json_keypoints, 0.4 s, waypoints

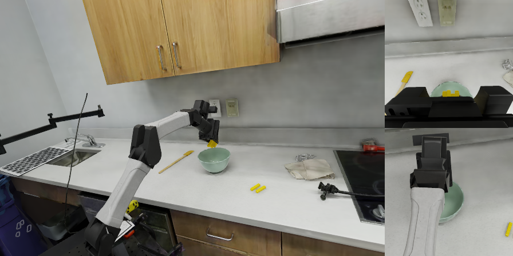R 609 195 149, 71 31 -63, 42 -91 2, 39. Camera 33 -554 558, 50 80 -32, 81 -57 -16
{"arm": {"points": [523.9, 157.9, 225.2, 596.7, 222.1, 148.6, 621.6, 168.1, 150.0]}}

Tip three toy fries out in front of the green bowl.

{"arm": {"points": [440.0, 234.7, 227.0, 513.4, 291.9, 150.6, 523.9, 275.0, 150.7]}}
